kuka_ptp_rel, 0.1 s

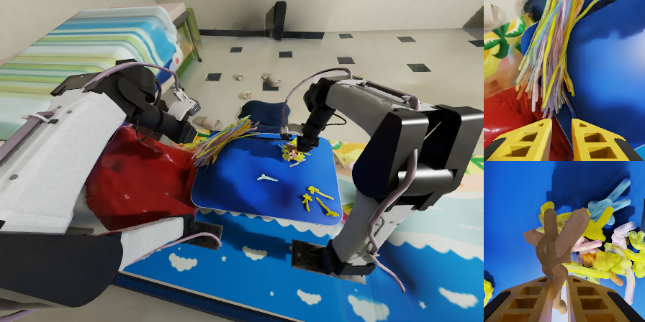R joints 11 122 101 -77 -8 -76, 369 -133 79, -16 12 -98, 99 -4 -16, 8. L joints 14 78 75 -67 16 36, 297 256 211, 38 -18 -91, -43 -90 0, 15. Camera 48 7 562, 43 15 -89, 17 -98 -8

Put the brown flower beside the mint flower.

R: PTP_REL {A1 0.39, A2 -0.03, A3 -0.01, A4 0.09, A5 -0.06, A6 0.45}
R: GRIP(4.0)
L: GRIP(14.9)
